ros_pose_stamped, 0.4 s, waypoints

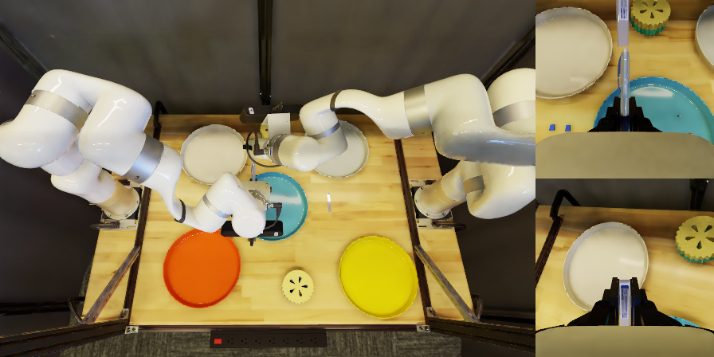R 126 75 220, 50 42 -75, 27 -90 -33, 10. L 28 79 135, 61 0 -79, 0 -100 -1, 10. Camera -306 39 1015, 37 -1 -93, 0 -100 0
right_pose: {position: {x: 0.1263, y: 0.0753, z: 0.2202}, orientation: {x: -0.933, y: -0.084, z: -0.287, w: 0.201}}
right_gripper: {position: 0.0101}
left_pose: {position: {x: 0.0280, y: 0.0789, z: 0.1346}, orientation: {x: -0.946, y: 0.002, z: -0.325, w: 0.003}}
left_gripper: {position: 0.0097}

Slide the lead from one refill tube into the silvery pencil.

right_pose: {position: {x: 0.1393, y: 0.0592, z: 0.2318}, orientation: {x: -0.924, y: -0.012, z: -0.307, w: 0.228}}
right_gripper: {position: 0.0041}
left_gripper: {position: 0.0038}
